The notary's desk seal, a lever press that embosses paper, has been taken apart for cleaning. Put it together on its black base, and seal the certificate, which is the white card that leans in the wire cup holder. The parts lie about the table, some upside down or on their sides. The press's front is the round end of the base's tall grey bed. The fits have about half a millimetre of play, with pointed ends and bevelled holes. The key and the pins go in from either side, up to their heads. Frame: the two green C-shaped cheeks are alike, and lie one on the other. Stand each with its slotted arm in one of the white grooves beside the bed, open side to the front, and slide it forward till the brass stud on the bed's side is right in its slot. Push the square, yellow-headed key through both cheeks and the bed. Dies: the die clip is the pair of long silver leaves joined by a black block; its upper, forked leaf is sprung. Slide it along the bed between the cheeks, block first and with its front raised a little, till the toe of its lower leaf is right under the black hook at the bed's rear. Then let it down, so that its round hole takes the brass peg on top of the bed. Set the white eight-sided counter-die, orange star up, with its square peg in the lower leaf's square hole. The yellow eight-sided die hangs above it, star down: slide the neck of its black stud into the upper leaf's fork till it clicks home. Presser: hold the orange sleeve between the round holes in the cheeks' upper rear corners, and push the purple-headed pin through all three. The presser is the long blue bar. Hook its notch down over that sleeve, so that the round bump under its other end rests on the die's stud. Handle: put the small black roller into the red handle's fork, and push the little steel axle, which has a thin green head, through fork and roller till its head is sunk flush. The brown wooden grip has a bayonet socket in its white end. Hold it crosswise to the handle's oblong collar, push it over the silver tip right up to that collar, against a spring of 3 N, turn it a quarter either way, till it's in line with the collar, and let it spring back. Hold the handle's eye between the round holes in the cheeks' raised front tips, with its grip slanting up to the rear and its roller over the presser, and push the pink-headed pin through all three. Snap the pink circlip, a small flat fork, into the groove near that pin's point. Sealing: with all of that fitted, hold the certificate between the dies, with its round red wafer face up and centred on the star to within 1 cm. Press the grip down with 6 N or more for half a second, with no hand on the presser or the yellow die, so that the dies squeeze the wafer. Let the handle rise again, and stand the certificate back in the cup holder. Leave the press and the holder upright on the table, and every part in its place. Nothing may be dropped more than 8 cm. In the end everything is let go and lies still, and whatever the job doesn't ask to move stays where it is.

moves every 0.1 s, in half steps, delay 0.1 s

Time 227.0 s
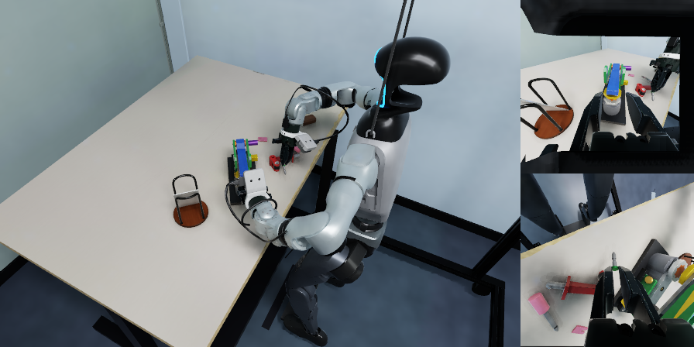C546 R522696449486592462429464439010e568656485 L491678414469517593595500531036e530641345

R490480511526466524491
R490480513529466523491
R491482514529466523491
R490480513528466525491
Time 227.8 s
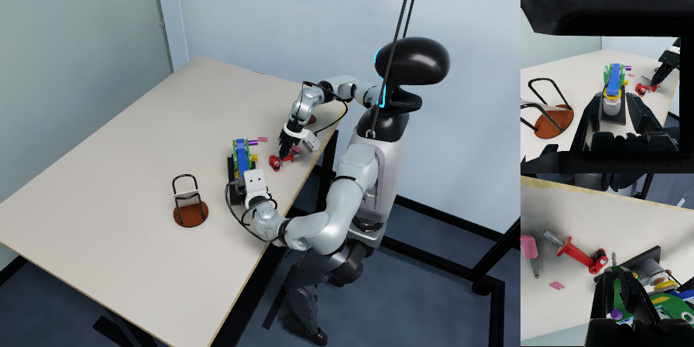C546 R520692453473595486468477408010e566651486 L491678414469517593595500531036e530641345

R490480513529466523491
R489482515529468523491
R490482513529468523491
R490490511520476518491
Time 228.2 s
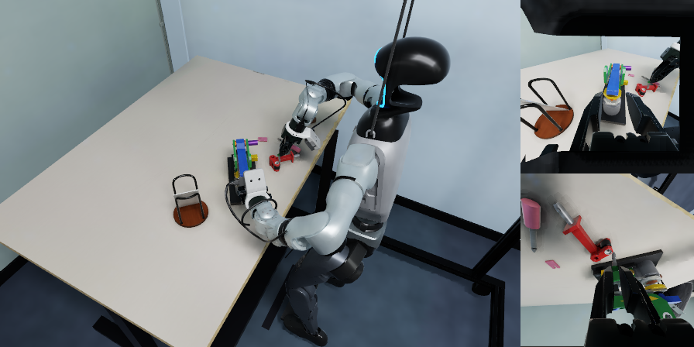C546 R519691455464593496488491401010e566649486 L491678414469517593595500531036e530641345

R492498507514484513491
R493506506507490508491
R495504502505494504491
hold
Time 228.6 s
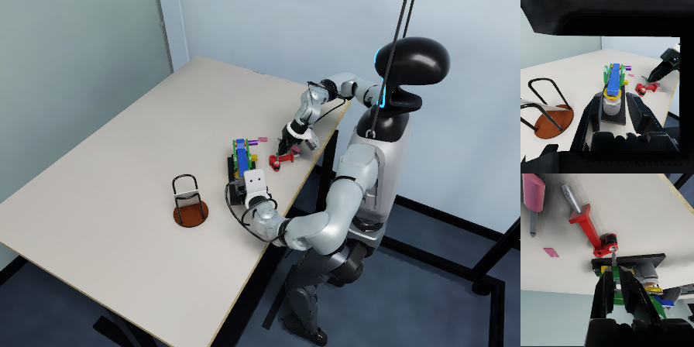C546 R518692456458591499498498400010e567649487 L491678414469517593595500531036e530641345

R496496498
R497494501
R498494499
R498494499
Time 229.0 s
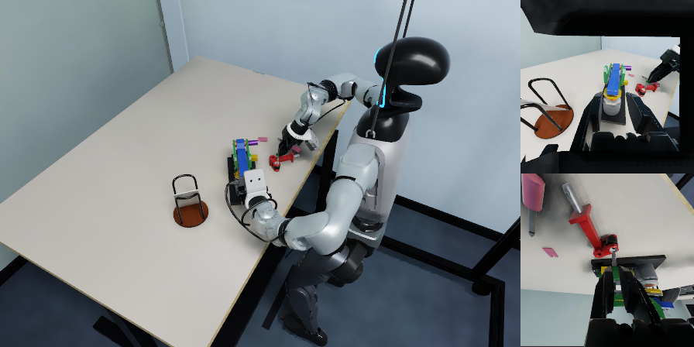C546 R518692456458591499499499400010e567649487 L491678414469517593595500531036e530641345

R496494500
R497496501
R497496501
hold
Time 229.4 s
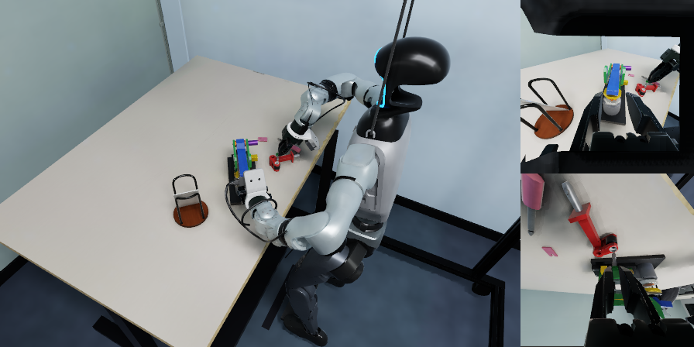C546 R518692456457590499499499400010e567649487 L491678414469517593595500531036e530641345

hold
hold
hold
R500504500500500504491
R500508500499498506491
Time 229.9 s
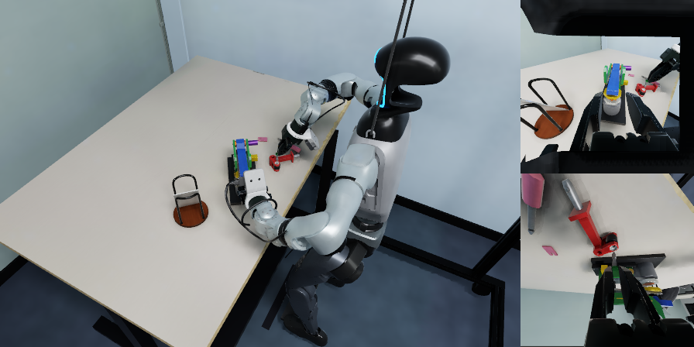C546 R517691456457590499499499400010e567649487 L491678414469517593595500531036e530641345

R501512498497498505491
R500512500
R500514500
R500514500
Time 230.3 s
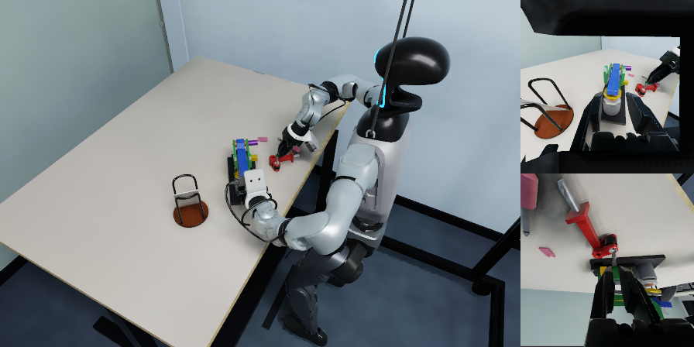C546 R517693456455589498500497400010e568651487 L491678414469517593595500531036e530641345

R502516501
R502518501
R503520499
R501520498
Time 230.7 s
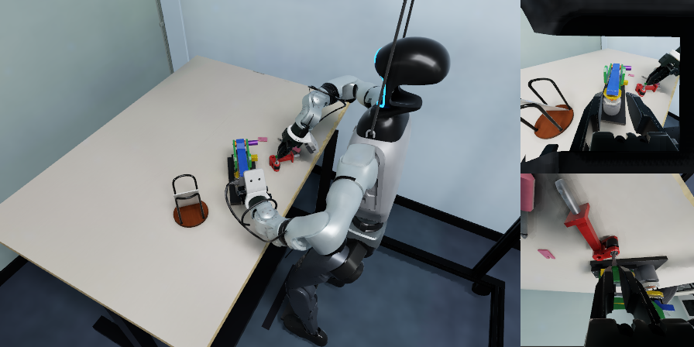C546 R517695456454589498500497400010e569652487 L491678414469517593595500531036e530641345

R502518496
R504518497
R504520497
R504520497
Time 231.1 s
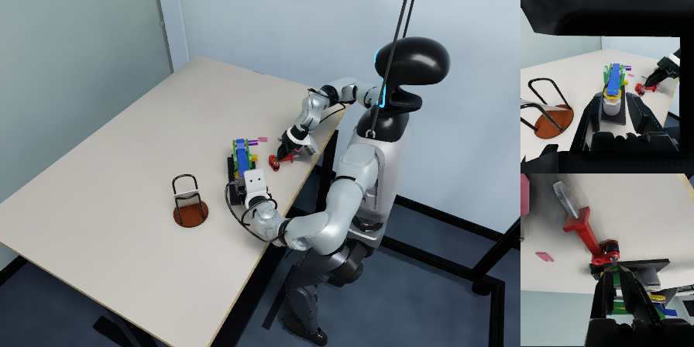C546 R517697456454589498500497400010e569653486 L491678414469517593595500531036e530641345

R501520498
R503518499
R504514497
R505512498
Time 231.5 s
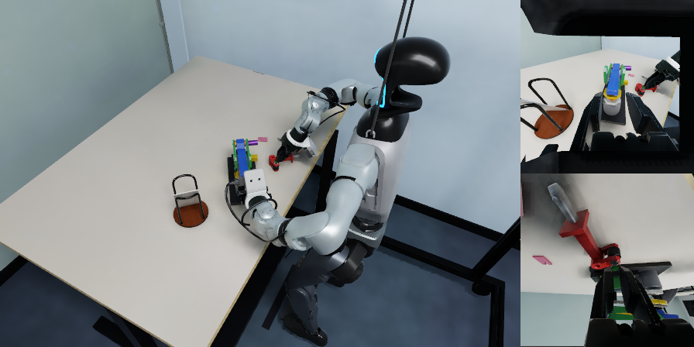C546 R517699456454589498500497400010e569654486 L491678414469517593595500531036e530641345

R504508497
R504508497
R505508498
R506506496
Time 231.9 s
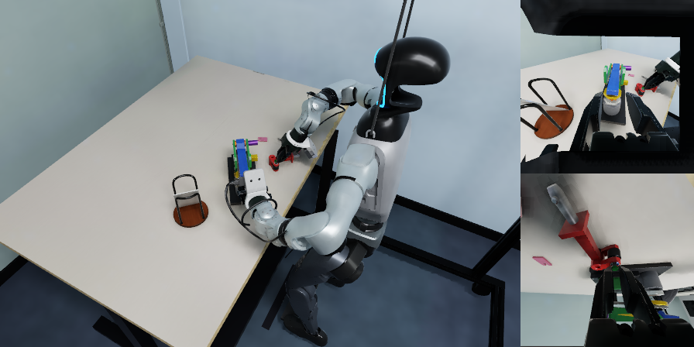C546 R517700456454589498499497400010e569655486 L491678414469517593595500531036e530641345

R504506497
R504504497
R504502497
hold
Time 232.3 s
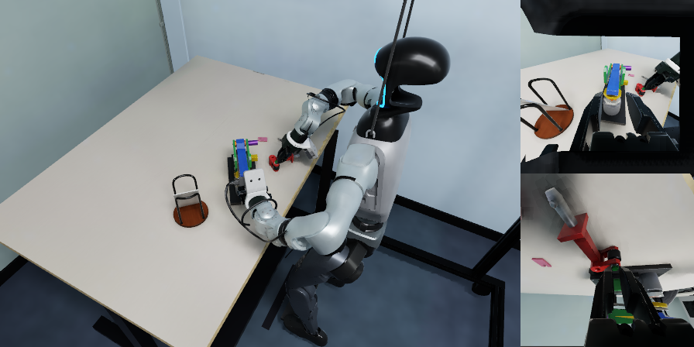C546 R517700456455589498500497400010e569655486 L491678414469517593595500531036e530641345

hold
R500500500500500500514
R500500500500500500507
hold
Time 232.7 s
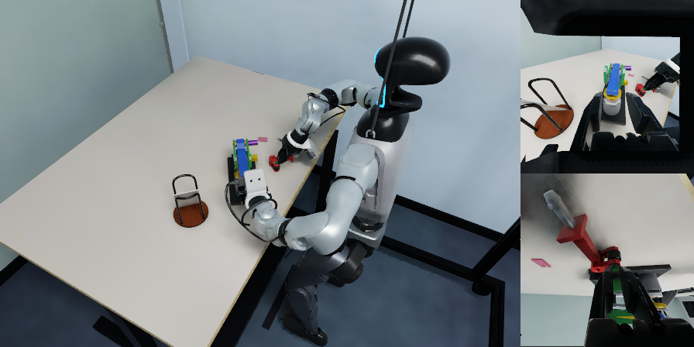C546 R518701456455589498500497400015e569655486 L491678414469517593595500531036e530641345

hold
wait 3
R500490500
R500482500
R500482500500500500484
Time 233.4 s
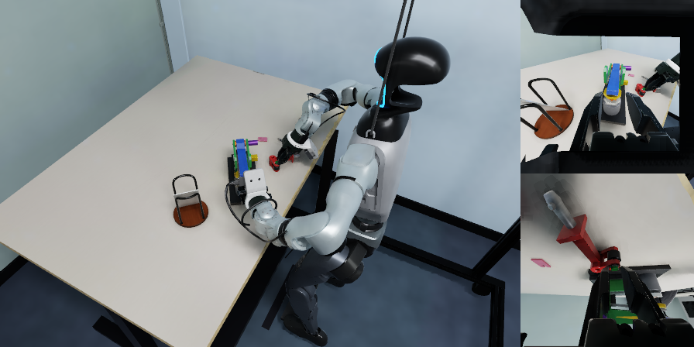C546 R518700456455589498500498400017e569655486 L491678414469517593595500531036e530641345

R497488501500500500484
R497494501500502500494
R499496502
hold
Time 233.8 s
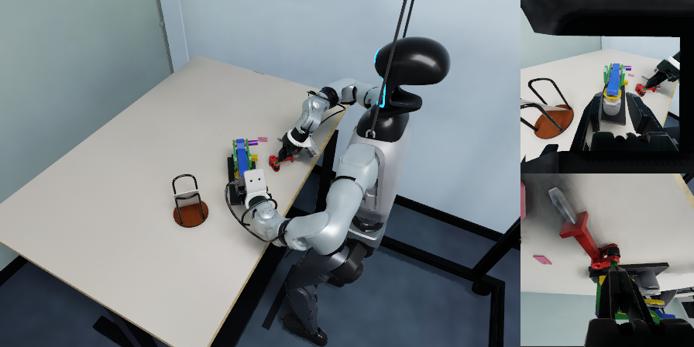C546 R518699456455589498500498400000e569654486 L491678414469517593595500531036e530641345

R498496499
R494498499
R488498501
R490504502
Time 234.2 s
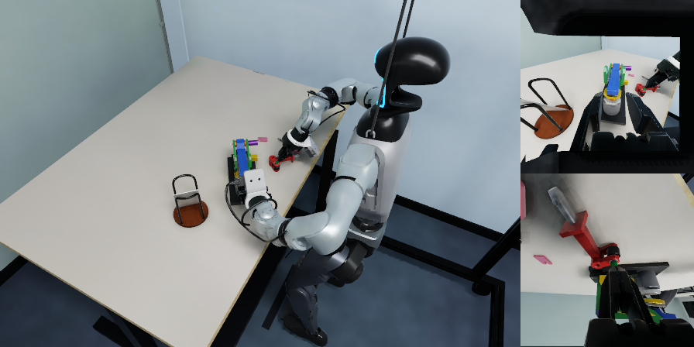C546 R517698456455589498500498400000e568654486 L491678414469517593595500531036e530641345

R495508502
R498512499
R500516500
R499518502
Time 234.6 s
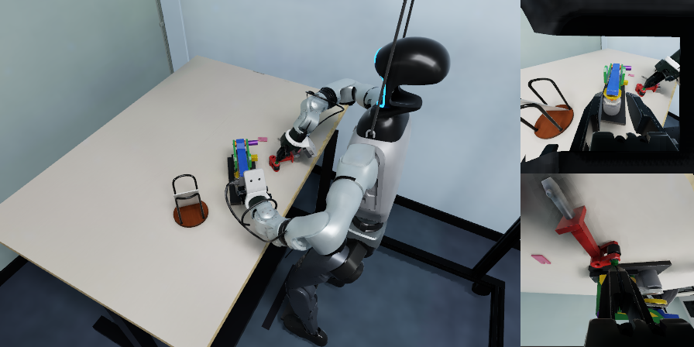C546 R516699456455589498499497400000e568654486 L491678414469517593595500531036e530641345

R499518502
R501514503
R502510501
R501506503
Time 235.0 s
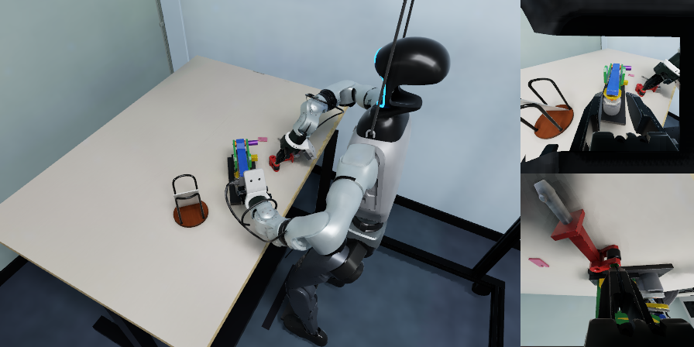C546 R516701456455589498499497400000e568655485 L491678414469517593595500531036e530641345

R501504503
R501504503
R502504501
R501504503
R502504501
R502504501
R502504501
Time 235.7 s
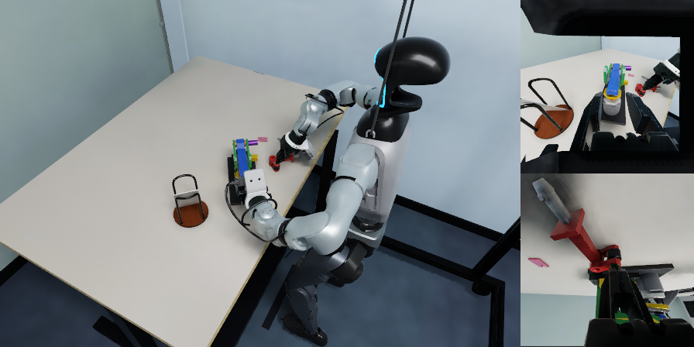C546 R516701456454589498499497400000e568655485 L491678414469517593595500531036e530641345

R502492501
R503480499
R511466505500496496540
R516454508498492495540
R535464523500482487534
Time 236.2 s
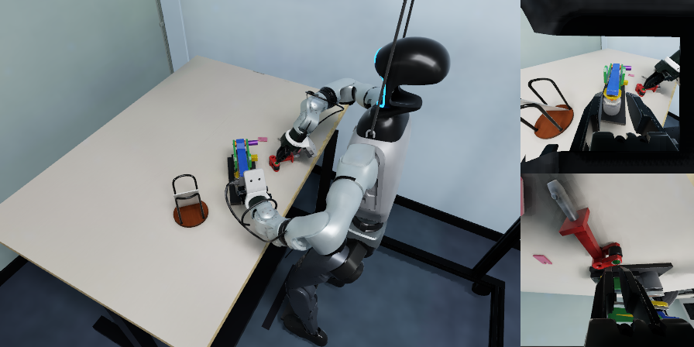C546 R517698457456590499500499400019e568653486 L491678414469517593595500531036e530641345

R548482529501476480515
R545494526501476480500
R538496523501480483500
R532494522502482487500
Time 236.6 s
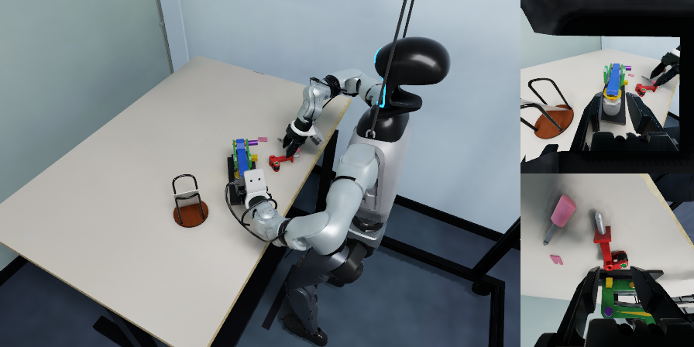C546 R524695462466594495512500401044e572647489 L491678414469517593595500531036e530641345

R527494526503486488500
R521494521502488492500
R515494516501490494500
R511494514502494496500
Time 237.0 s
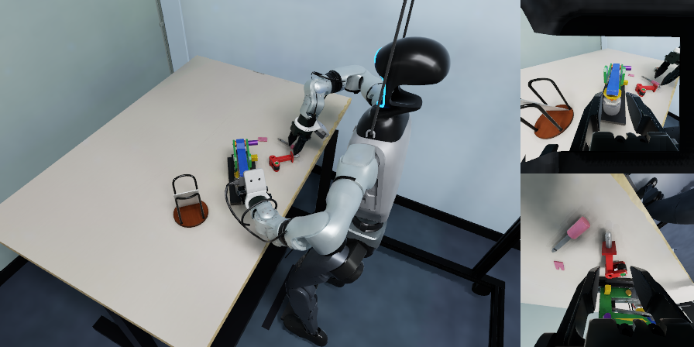C546 R529695466474596493522499402044e574645490 L491678414469517593595500531036e530641345

R506500510502496496500
R502504510
R500508509501496498500
R500510504
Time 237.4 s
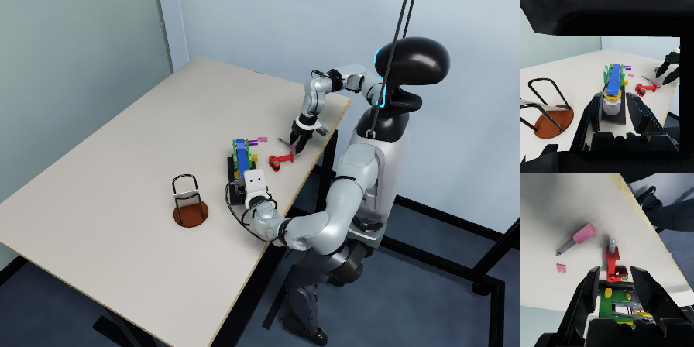C546 R530696467477597494524499403044e574644490 L491678414469517593595500531036e530641345

R498506504
hold
R496496500
R496496500
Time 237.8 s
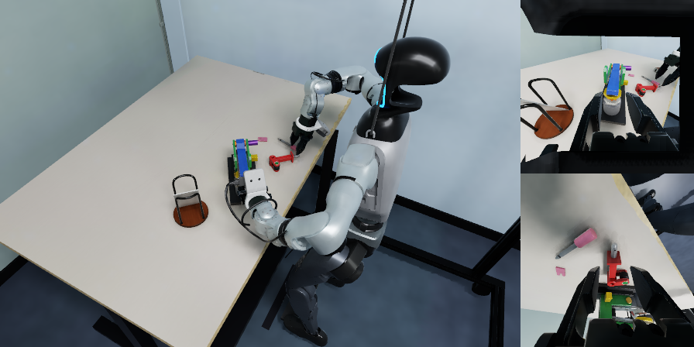C546 R531698468478597494526500403044e574645490 L491678414469517593595500531036e530641345

R496496498
R496496500
hold
hold
